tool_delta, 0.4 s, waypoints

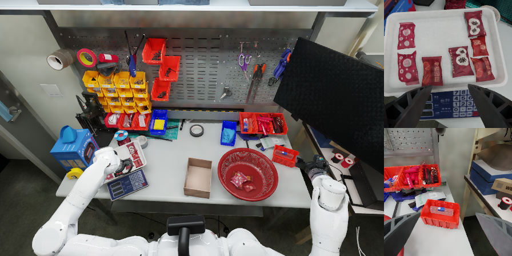R 589 860 558, 23 47 85, 97 0 -26, 77. L -417 955 567, -16 90 41, 91 -2 41, 50. Camera 1120, -1 74 67, 100 2 0

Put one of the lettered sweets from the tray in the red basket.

R500500500500500500500 L518461509507498491501
